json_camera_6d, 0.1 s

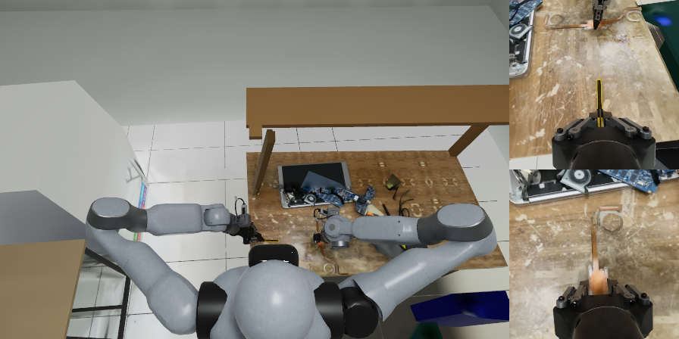R 275 302 1261, 1 35 94, 100 4 -2, 33. L 32 299 1268, 56 44 70, -5 86 -51, 9. Camera 1254, -1 -51 -86
{"right": {"position": [0.275, 0.302, 1.261], "rotation": [0.042, -0.935, 0.353, 0.999, 0.037, -0.020], "gripper": 0.033}, "left": {"position": [0.032, 0.299, 1.268], "rotation": [0.824, -0.253, -0.507, -0.049, 0.860, -0.508], "gripper": 0.009}}

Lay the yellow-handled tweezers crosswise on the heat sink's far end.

{"right": {"position": [0.275, 0.302, 1.261], "rotation": [0.042, -0.934, 0.354, 0.999, 0.038, -0.020], "gripper": 0.000}, "left": {"position": [0.032, 0.295, 1.265], "rotation": [0.823, -0.252, -0.509, -0.050, 0.860, -0.508], "gripper": 0.000}}
